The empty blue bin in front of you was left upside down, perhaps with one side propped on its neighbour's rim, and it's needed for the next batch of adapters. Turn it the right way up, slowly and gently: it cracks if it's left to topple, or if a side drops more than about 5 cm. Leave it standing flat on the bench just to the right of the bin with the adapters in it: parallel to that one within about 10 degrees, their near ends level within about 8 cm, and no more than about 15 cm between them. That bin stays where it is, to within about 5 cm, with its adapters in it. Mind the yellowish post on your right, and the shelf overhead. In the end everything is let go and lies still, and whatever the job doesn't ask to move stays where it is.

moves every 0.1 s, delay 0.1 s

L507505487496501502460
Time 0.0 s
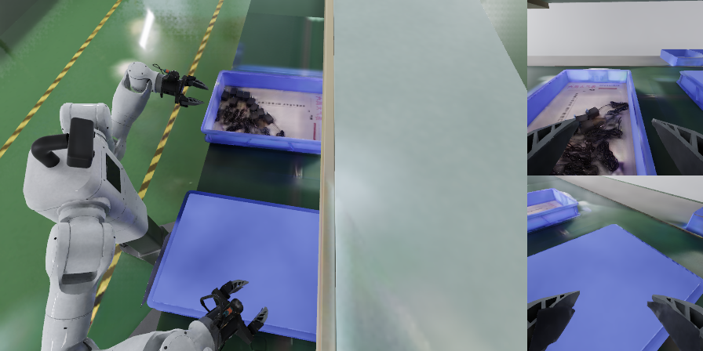C560 R494704275560559554565502424079e384695235 L439702466596527491490501400079e342722412

L514509474492501503460
L517511468491502503460
L510506481494501502479e494499496
L511506481494501502492e493498498
L513511473492501504500
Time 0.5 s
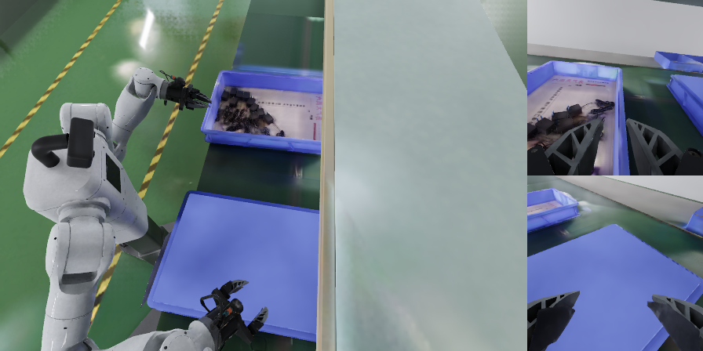C560 R494704275560559554565502424079e384695235 L445705457595529486489489401025e342723409

L517512466490502504500
L510506480494502502500
L511505481495502502500
L514509474492501503500
L517510467490502503500
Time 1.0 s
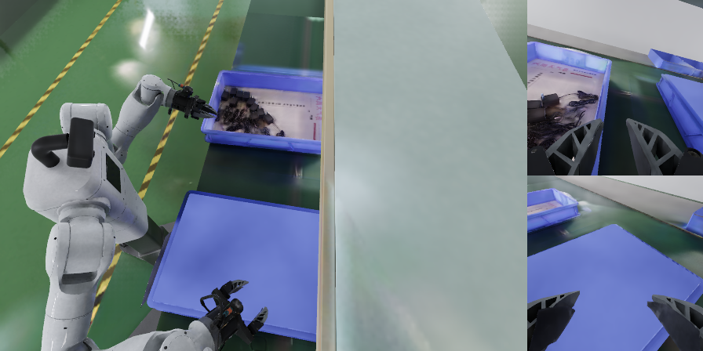C560 R494704275560559554565502424079e384695235 L451710445592533480488475404025e343724406

L511505480494501502500
L511504481494501502500
L514508474491501503500e487494509
L517510467489502504500e475487521
L508513479494502505500
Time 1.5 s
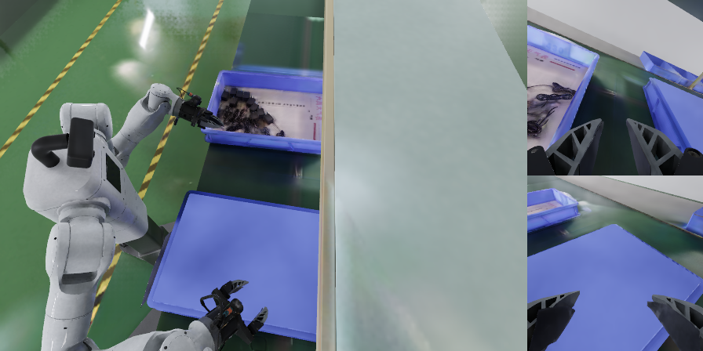C560 R494704275560559554565502424079e384695235 L459713432591533474488459409025e344725404

L508512478494503504500
L513511473491502504500
L515514468489502505500
L515514468489502505500
L515513468488503505500e506500507
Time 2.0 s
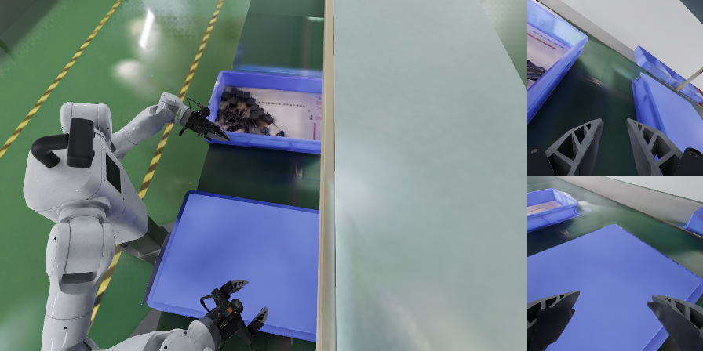C560 R494704275560559554565502424079e384695235 L465719419587534466490444418025e341723409

L514511470489503505500e508501505
L515513472489502505500
L516511469488502504500
L514510473489502504500e511504499
L514510473488502505500e512503500
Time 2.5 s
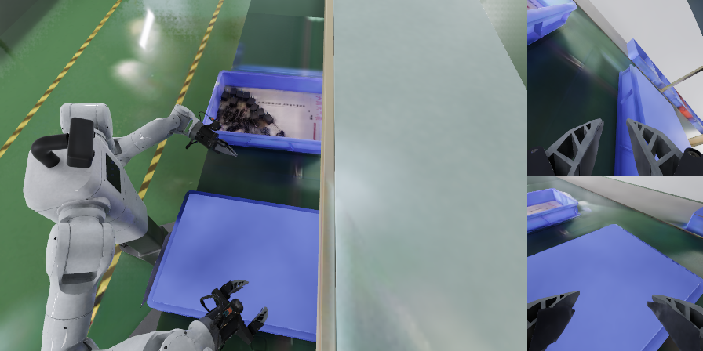C560 R494704275560559554565502424079e384695235 L473725404583533455492427432025e346725409

L515512472487502506500
L512508477490502503500
L513508476489502504500e511502500
L515510472486502506500e514502502
L510508480491502504500
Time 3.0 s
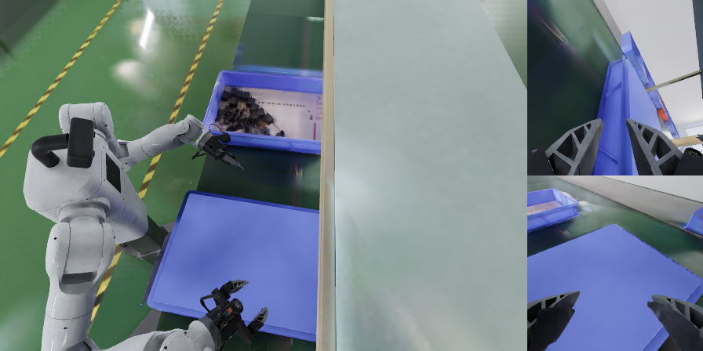C560 R494704275560559554565502424079e384695235 L479730391579529446498413450025e353727407

L510507482490502504500
L513509478486502505500e513501504
L509507483490502503500e506497514
L506509486492502504500
L508506484488502505500
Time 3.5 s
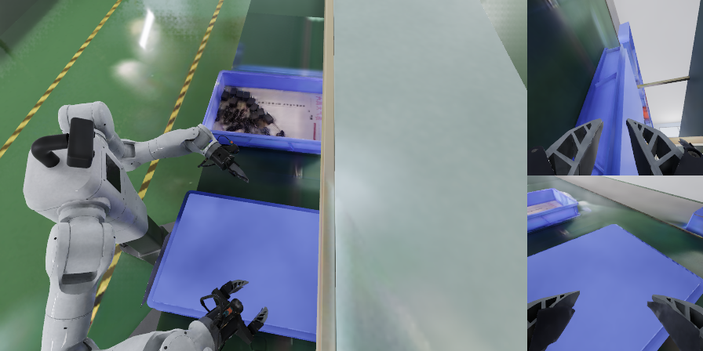C560 R494704275560559554565502424079e384695235 L484734382575523439503405468025e358727409

L508506486490502504500e509498511
L507505489494501503500e505495519
L505506490497501502500
L505504489497501501500
L505503492497501501500e504496512
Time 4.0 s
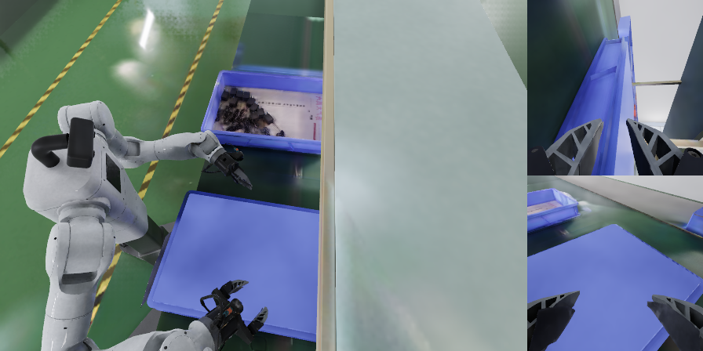C560 R494704275560559554565502424079e384695235 L488737376573519434508402481025e361726412

L504501494e503495517
L502503495499501501500
L502501494
L503501495498500501500
L503501495e503496510
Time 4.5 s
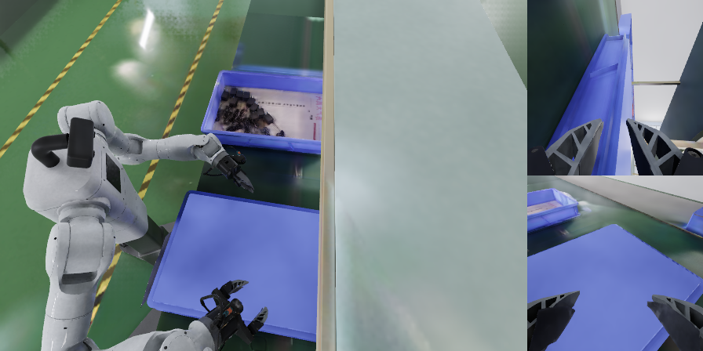C560 R494704275560559554565502424079e384695235 L489738374572518433510402484025e363725415

L502501496498500500500e503495513
L500501498
L500501498
hold
hold
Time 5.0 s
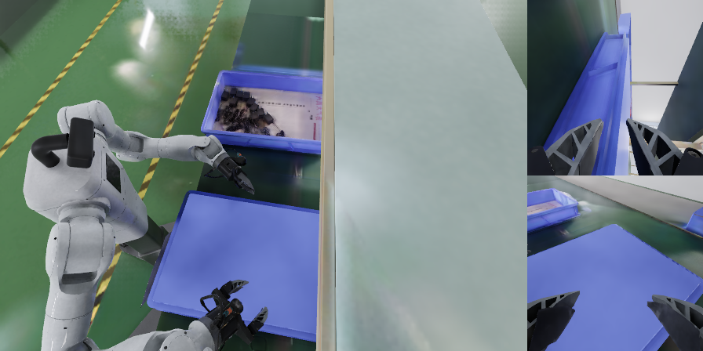C560 R494704275560559554565502424079e384695235 L490738372572516433510401486025e364725418

L504503495
L508506490
L508507486
L508507486
L507506485e508501498
L506504484e508501497
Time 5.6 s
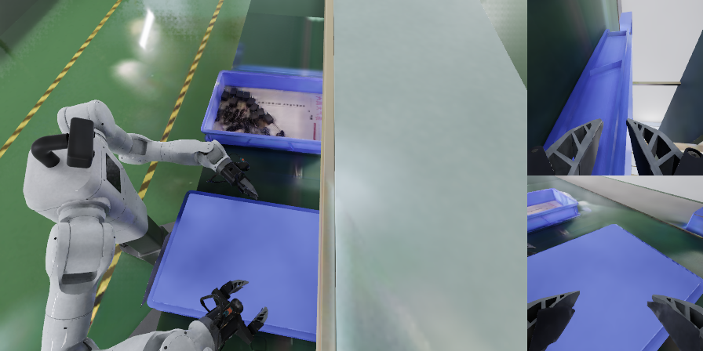C560 R494704275560559554565502424079e384695235 L494741367572517433510401486025e367726415

L502502485500501500490
L499501487500500500490
L499501490500500500491
L498501491
L498501496500500501487
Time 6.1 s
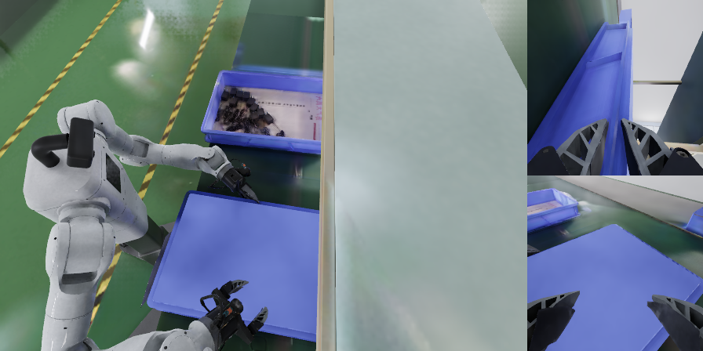C560 R494704275560559554565502424079e384695235 L495742362572516433510401486013e368726414

L498500497500500500488
L499499497500501500491
L499499497500501500491
L499500498500501500491
L499494498
L499488498
L499481496500500499491
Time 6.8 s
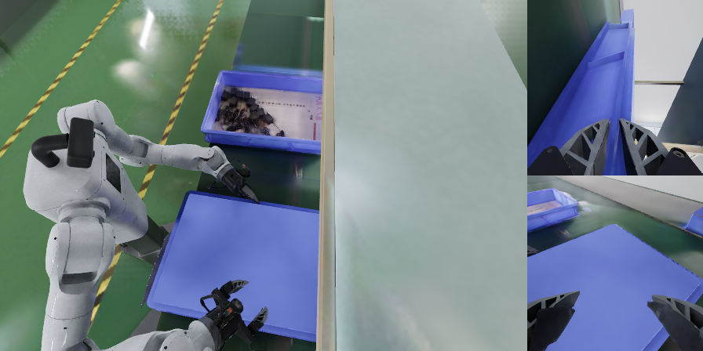C560 R494704275560559554565502424079e384695235 L494742361572518433511402486010e368726413

L499476495
L499482496
L500490498
L500496499
L500496499
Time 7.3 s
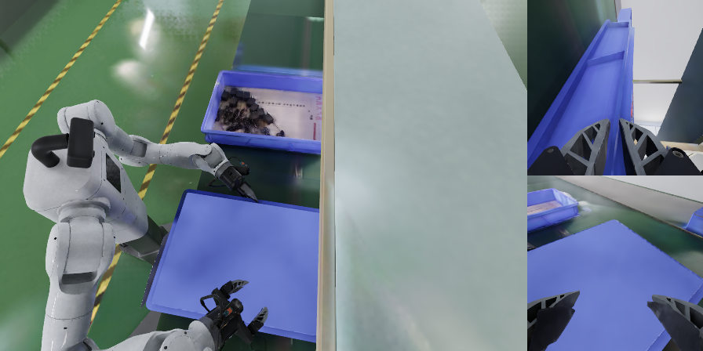C560 R494704275560559554565502424079e384695235 L494737360572518433511402485009e368726413

L501496499
L501496499
L501497500
L500498500
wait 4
L502496505
L503492510501500499492
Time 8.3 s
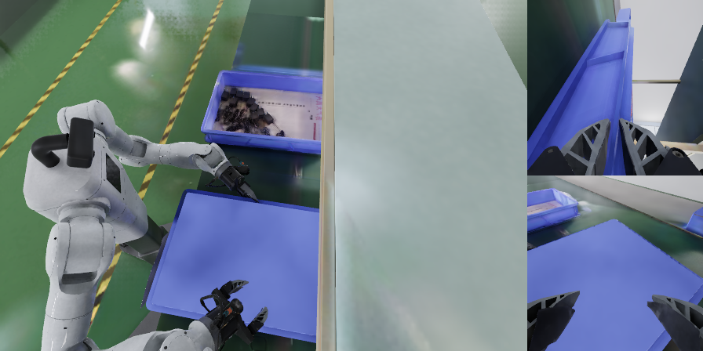C560 R494704275560559554565502424079e384695235 L494736360572517433510402486009e368726414

L504490516503499498492
L505489521504499498493
L507488524504500498493
L508486526504500498493
L508484529504499498493
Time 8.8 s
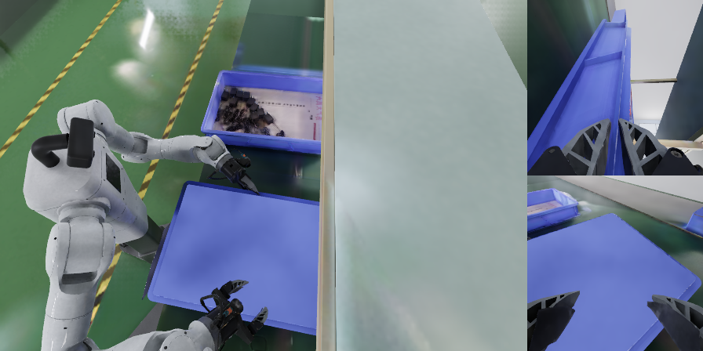C560 R494704275560559554565502424079e384695235 L495730366572517432507402483008e369725417

L509483532505499497494
L509480534505499497494
L510480535505499497494
L510480536506499497494e508485526
L509480536506499497495e507482528
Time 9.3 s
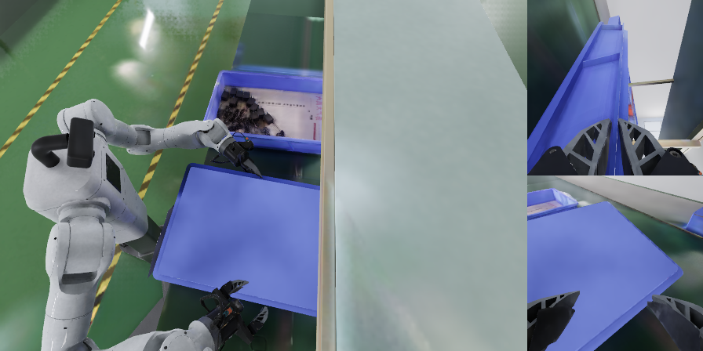C560 R494704275560559554565502424079e384695235 L498720380572518433502403476006e373721425

L509480535506499496495
L508480533505500496495
L509479535505500497495
L509477537505499497496e507476527
L509477537506498496496e505473529
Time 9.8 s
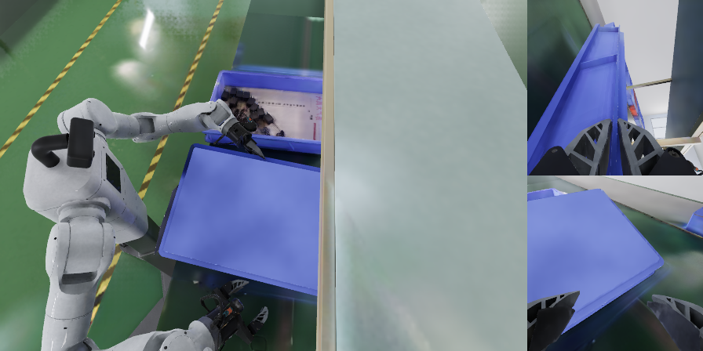C560 R494704275560559554565502424079e384695235 L501710394571519432496405469005e377713435

L508479536507499497496
L508480534507499498497
L508478535507498498497
L508477537508498499497e505471522
L508476538508498498496e504467524
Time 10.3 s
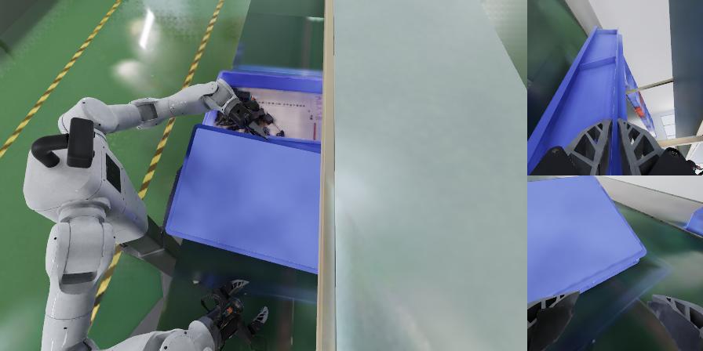C560 R494704275560559554565502424079e384695235 L504700409572523434492409459005e380703445

L507477537508498498496
L506479535508498499496
L506478536508497499496
L505477538508497498496e502471515
L504476538508496498496e499469515
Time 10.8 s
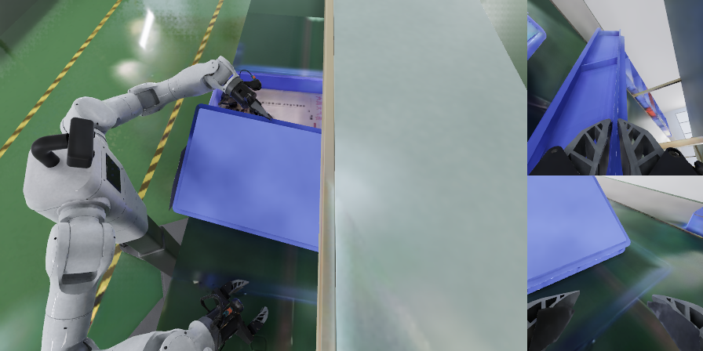C560 R494704275560559554565502424079e384695235 L506689423572530437490415448005e383691452

L503476539509496498496
L502476537509496498496
L501476538509496498496
L500475539510496498496e494462513
L500475539510495498496
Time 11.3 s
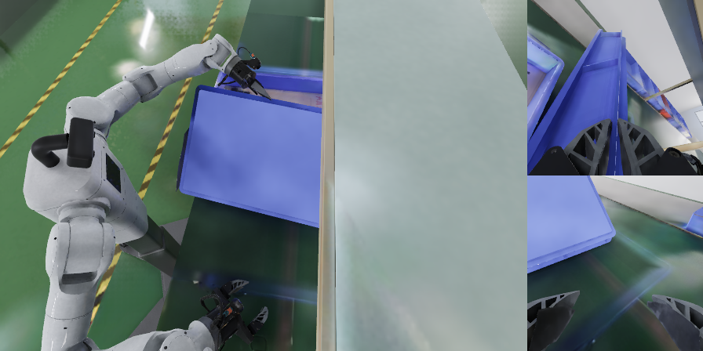C560 R494704275560559554565502424079e384695235 L506679438575536444489424436006e383677458

L500476538510495498496
L500475537510496498495
L500476535510496498495
L500478533509496498495
L500481529508497498495
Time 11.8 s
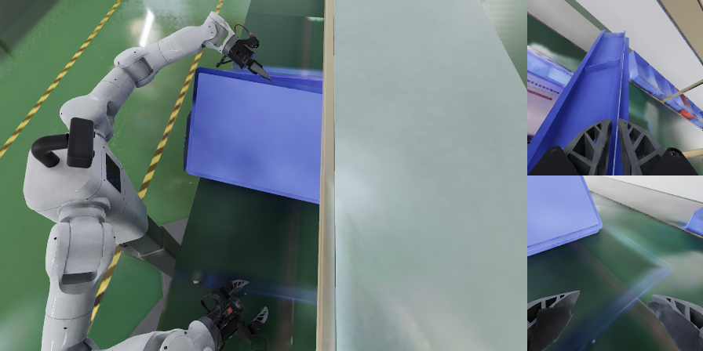C560 R494704275560559554565502424079e384695235 L506669452577543454490436424006e383662461

L500483526507497498495
L501488518504498498495
L501492510
L500495507
L500495507
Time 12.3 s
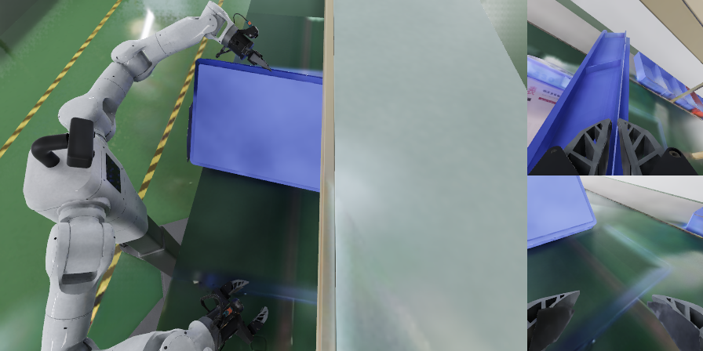C560 R494704275560559554565502424079e384695235 L506665459578546458490443419006e383656461

L500495506
L500496506
L500496506
L500496505
L500497503
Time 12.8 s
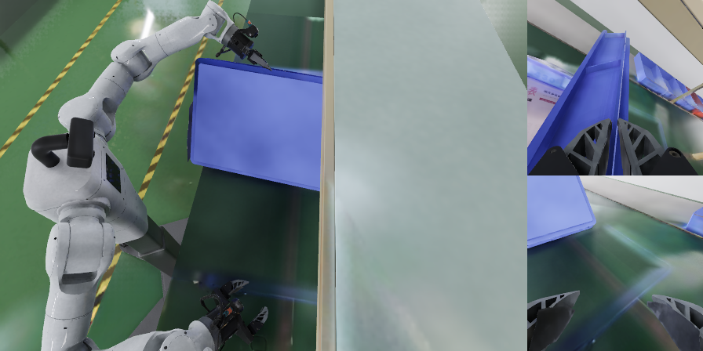C560 R494704275560559554565502424079e384695235 L506665460579546458490443419006e383656461

hold
hold
hold
hold
R500500500500500500460 L499497494501501500495
R500500500500500500460 L497495489502501500495
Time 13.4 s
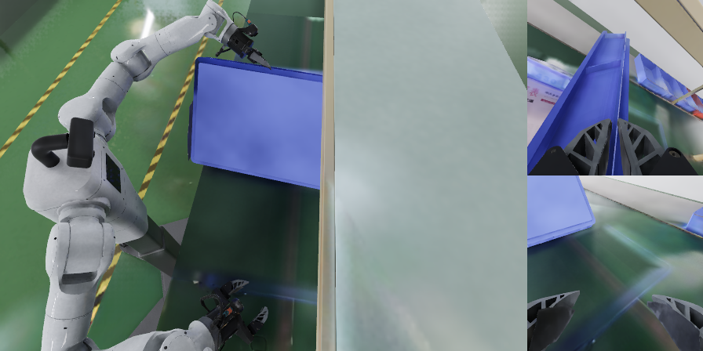C560 R494704275560559554565502424072e384695235 L506664460579545459490443418006e383656461

R500500500500500500462 L496495486502502500495
R500500500500500500481 L496496485503503500495
R500500500500500500492e496489494 L496497486503503500496
Re495487493 L496497486503503500496
R499502499 L496498486503503500496e494490501
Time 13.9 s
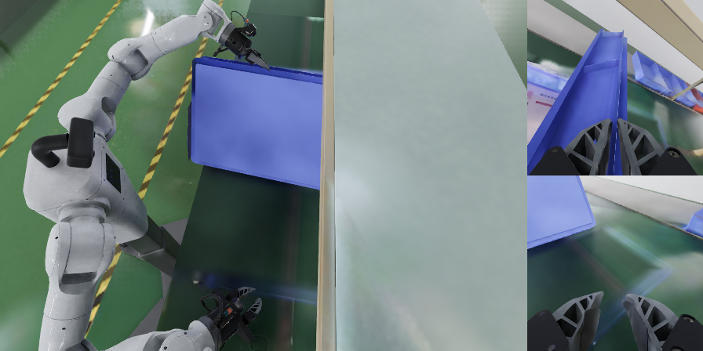C560 R494704275560559554565503424027e383693234 L505661454578546458487447416005e381655461

L497500490e495489500
L497500491
L497500488502502501496
Re496487494 L496499485503503501496
Re496485493 L496500485503503501496
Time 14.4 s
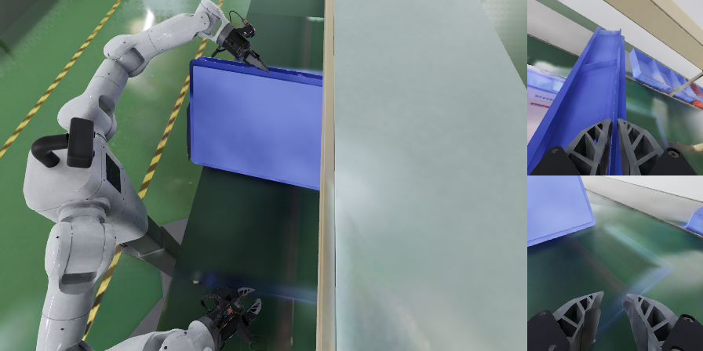C560 R494704275561559554565503424027e382692233 L503658448578547457484449415005e379652462

R499502499 L495500485502503500496
L495500485502503500497e495492500
L496501485503503501497e495491500
L497502490502502501497
R500496504501501501500e498488495 L497502489502501501497
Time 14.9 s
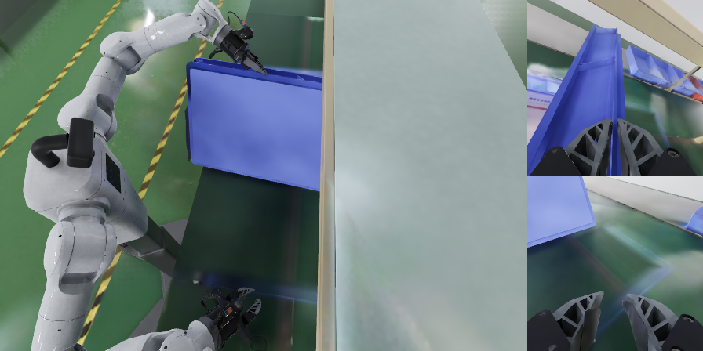C560 R494704275560559554565502424027e382689232 L502656442576547456480453414004e377649462

R498492507502502501500e498488495 L496502487
R497492509502502502500 L495501484503501501497
R497491509503502502500 L496502484503501500497
R498489510503501501500 L496502483503501500497
R498489510503502501500e501491496 L496502484503501501497e495492499
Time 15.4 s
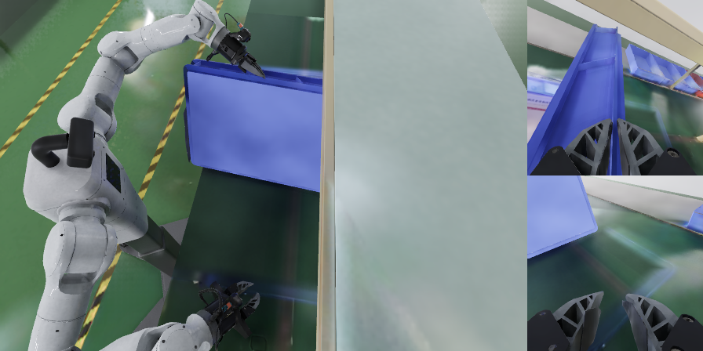C560 R493700279560559554563507422027e382687231 L500655436577548459480457412004e375649462

R498489509503502502500e500488495 L495501483503501501497e496491499
R498496505 L497503490
R499495505501501501500 L497503489502501501497
R498492508502502502500 L497503488503501500497
R498489511503502502500e500489496 L496503484503501500497
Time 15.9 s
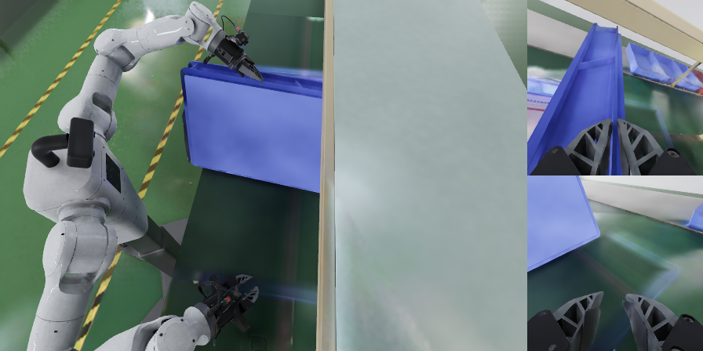C560 R492696282560558555560512421027e382685230 L499654430577550460479461410005e374646462

R498489511503502501500e499485494 L496503484503500501497
R497493509502502502500 L496503484503501501497
R497493509503502503500 L496503484504501500496
R498490510503502502500e502491496 L496503484504501500496
R499494507e499485495 L497503489
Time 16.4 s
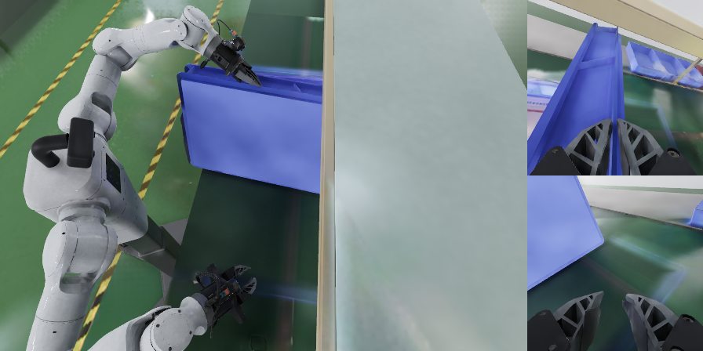C560 R491691288561557556556520419027e384682228 L497653423578551463479466408005e373646462

R499496506501501501500 L497504490e498493499
R498494508502502503500 L497504486502501501496e498492499
R498491510502502502500 L496504484504501500496
R499490510503502501500e502490497 L496504484504500500496
R498490510503502502500e502488496 L496504485503500501496
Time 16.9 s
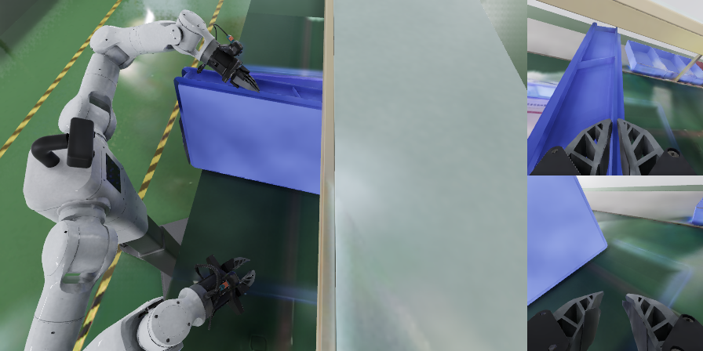C560 R491687292561556556552525418027e385679227 L496652417578551465478469407005e372643461

R498493510502502503500 L496504485504501501496
R498492511503502502500 L496504484504501500496
R499495506 L498504490
R499495506501501501500 L498505490
R499493509502502502500 L497505488503500500496
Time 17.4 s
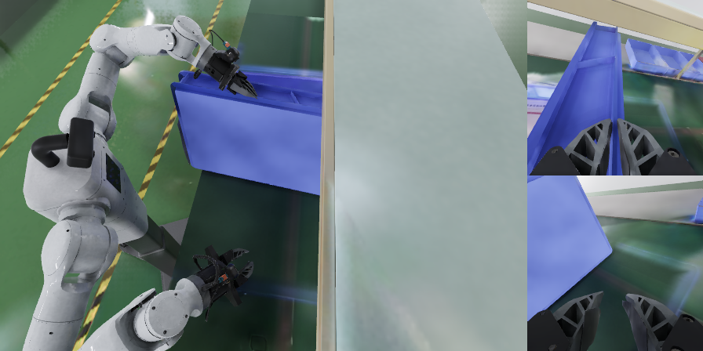C560 R490683296561555557549530418027e386676226 L494652411579552467478473406005e373642461

R498492511503502502500 L496505484504501500496
R498493510503502503500 L496505484504501500496
R499492510503502503500 L497505485503501500496
R499492510503502502500e510505500 L497505485503501501496
R499493510503503502500e511508501 L497505485504500501496
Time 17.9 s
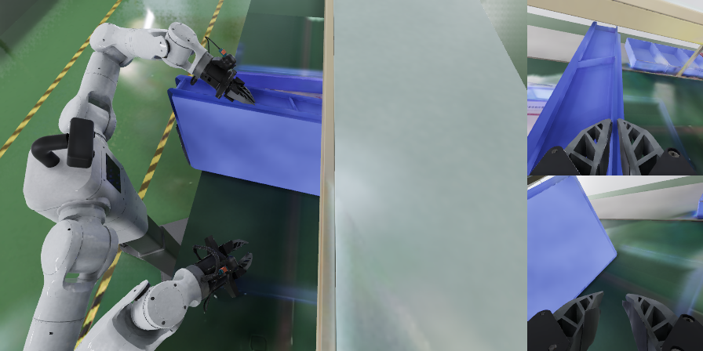C560 R489679301561555557544537418027e389673225 L492653404579553469478478405005e374641460

R499494508 L498505490
R499494507502501501500 L498505491503501500496
R499494508503502502500 L498505489
R499493510503502502500e511503501 L497505486503500500496
R499494510503502503500e513505501 L497505485504500500496
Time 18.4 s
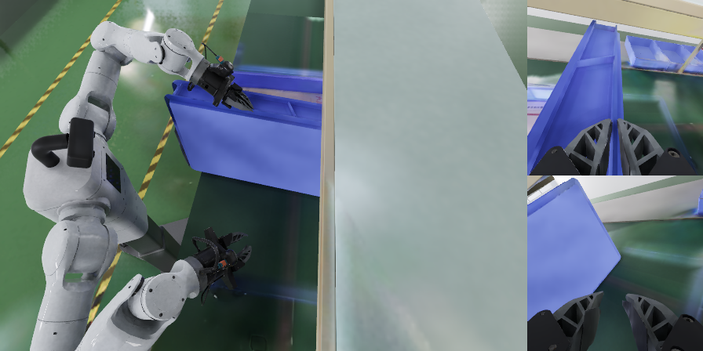C560 R489675305562554557539542418027e393674225 L491653398579553471478482404005e376639460

R499491512504502502500 L496505485504501500496
R499492511503502502500 L497504486504501499496
R499493510502502502500 L497504486504500499496
R499496506e509505502 L498503491
R499497506502501502500e510507502 L498503491503501500496
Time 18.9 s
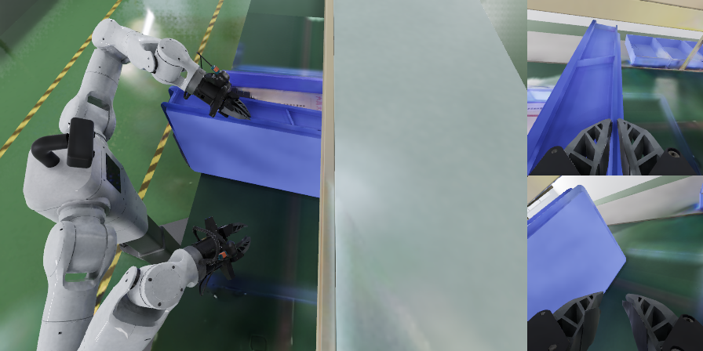C560 R489671310562553557534547419027e398673225 L489654391580554474478487403005e379636458

R499494509504501502500 L498504489503500500496
R500493509503502502500 L497504485504500500496
R499495510503502503500 L497504485504501500496
R499495510503502502500 L497504485504501500496
R499494509503503502500e511499501 L497504486504501499496
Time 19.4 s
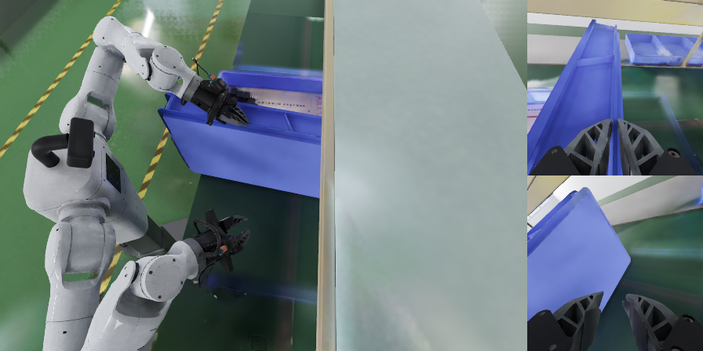C560 R489669314562552559530553421027e403673225 L488655385581554477478491403005e382633457

R499494510503502503500e512498501 L496505485504501499496
R499496507 L498504491
R500497506501501501500 L498505491503501500496
R501497507503503502500 L497505489504500500496
R500496509503502503500 L496506485504501500496
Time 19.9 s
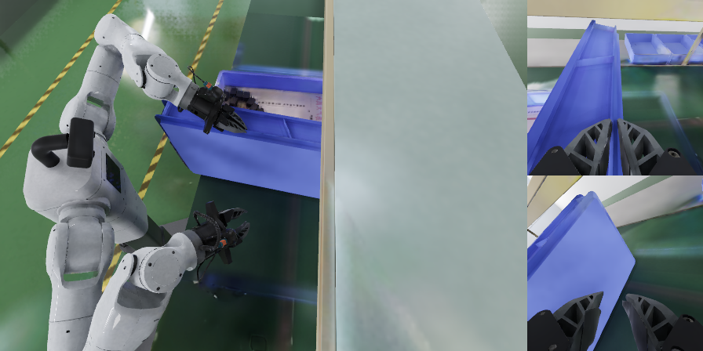C560 R489666318563550559526558423027e407671226 L487655379581554479478496403005e385630455

R499497509503502503500 L496506485504501500496e514499495
R500496509503503503500 L497507486504501500496e514499494
R499497509503502503500 L497507485504501500496
R499497509502502503500 L497507486504501500496
R499499506 L498506491503501500496
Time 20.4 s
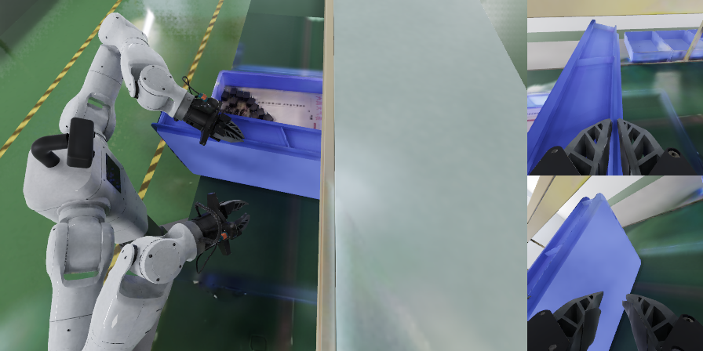C560 R489663322564549559520564425027e410667226 L485657372582554482477501403005e391628451

R500499506501501502500 L498506492503500500496
R500498507503502503500 L497507489504500500496
R500498508503502503500 L497508486504501500496
R500498509503502503500 L497509486504501500496
R500497509503502503500 L497509487504501500496
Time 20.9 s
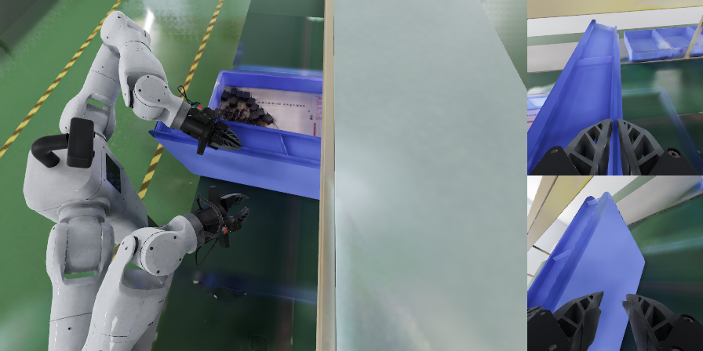C560 R489661326564549559515567428027e413663226 L484658366583554484478505403005e395624448

R500497509503502503500 L497509487505501500496
R501497509503502503500 L497509487505500500496
R501499505 L498507492503500500496e511501494
R501500505502502502500 L498508493503501500496e511503495
R501499507503503503500 L498509490504501500496
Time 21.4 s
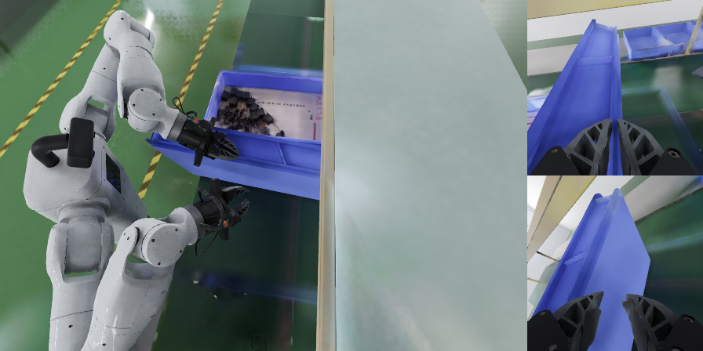C560 R489659330565548559510571431027e416659227 L482660360583554486478510403005e400621443

R500499509503502503500 L497510487504501500496
R501499509503502503500 L497511487504501500496
R501499509503502503500 L497511488505500500496
R501499509503502503500 L497511488505500501496
R501499508502502503500 L498510490504500501496
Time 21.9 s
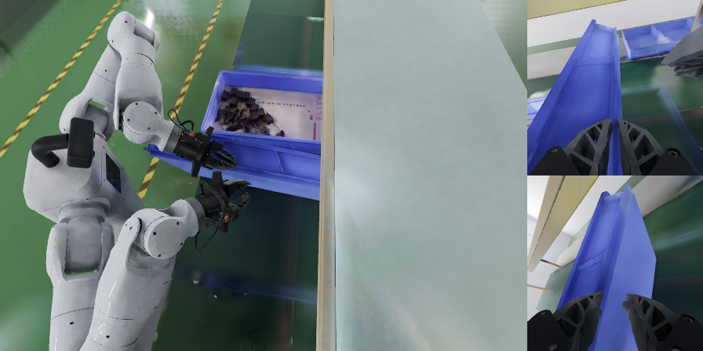C560 R490657334566547559505576435027e419655228 L480662353584553489478515404005e405619437

R501501505501501502500 L499508494503500500496
R502501506 L499508495503501500496
R502501507 L499509494504501500496e501490488
R502501507500501502500 L499509494504500500496e501488486
R502501507 L499509495504500500496
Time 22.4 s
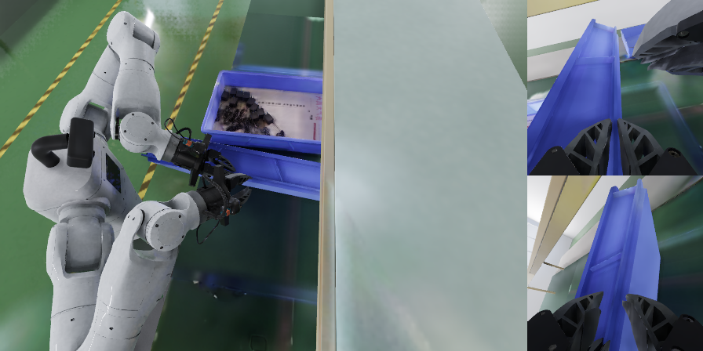C560 R491656338566546559503577436027e422651229 L479664349584553490477518404005e408616431

R502501507 L499509496503500501496
R501502506 L499508497503500501496
R501502505 L500508497e500492490
R501501505 L500508498e498490490
R501501504 L500507499503500500496
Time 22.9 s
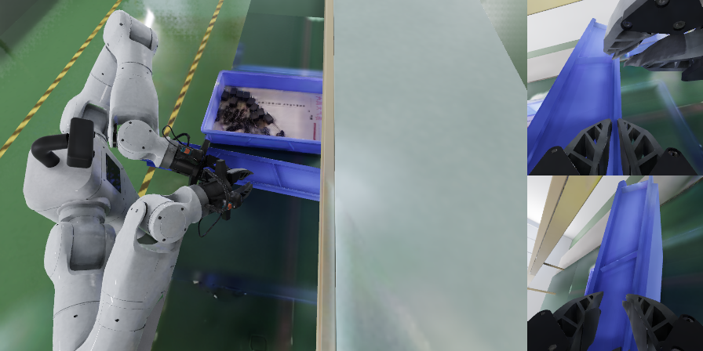C560 R491655341566546559503577436027e425648231 L479666346585553491478520405005e409613427

R501502504 L500507499503500500496
R502502504501501502500 L500508498503500500496
R502501504 L500508498503500501496
R501502504 L500508499503500501496e499493490
R501502504 L500507499503500500496e498492490
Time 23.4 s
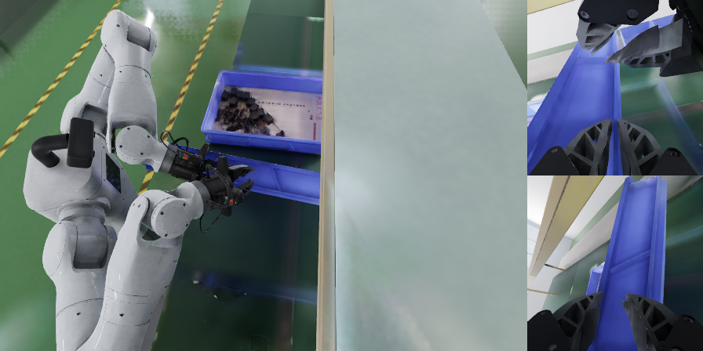C560 R492655343566546559502578437027e427647232 L478667344585552492478522405005e409610423

R501501504 L500507499503500500496
R501501505 L500507499503500501496
R501501505 L500507499503500501496
R501502503 L501506500
L501505502e498496495
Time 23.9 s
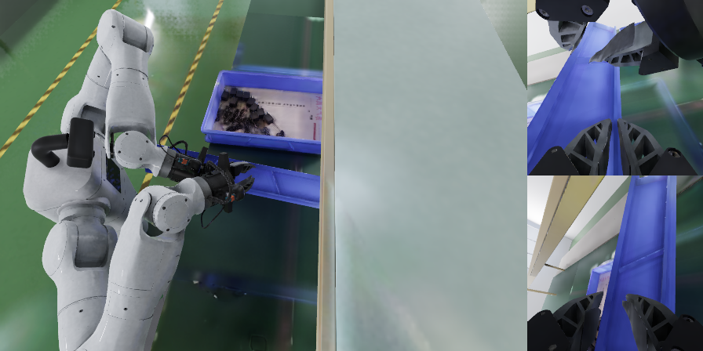C560 R493655345566547559502578437027e429646233 L478668342585552493477524406005e409608420

L501505503e498496496
L501505503
L501505503
L501505503
L501504502
L501504502
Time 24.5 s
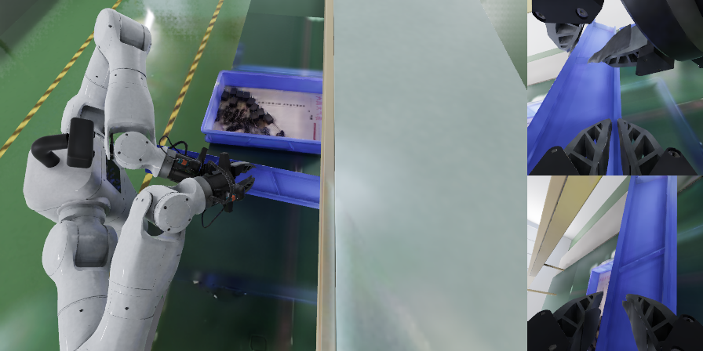C560 R493655345566547559501578437027e430646234 L478668341585552493477524406005e408607419

L501504503
L501503503
L501503503
R502502503 L501503503
R504505506 L501503503
R504505505 L501503503
R504506504 L501503503
R505505505e500490502 L501503503
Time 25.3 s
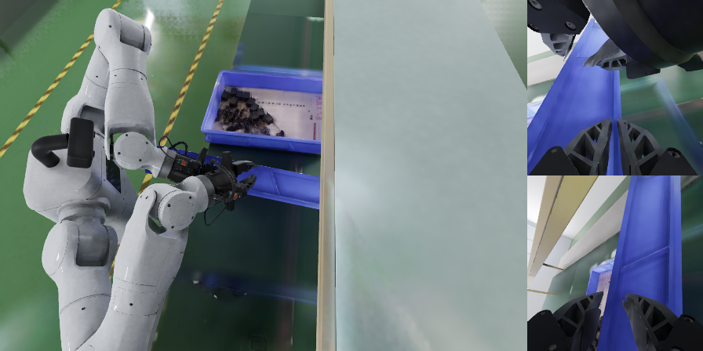C560 R494656347566547559501578437027e431645235 L478669341585552493477525406005e408607418

R504506505e500488503 L501503503
R503502502 L501503503
R502501503 L501503503
R503502504 L501503503
R503503504 L501503503
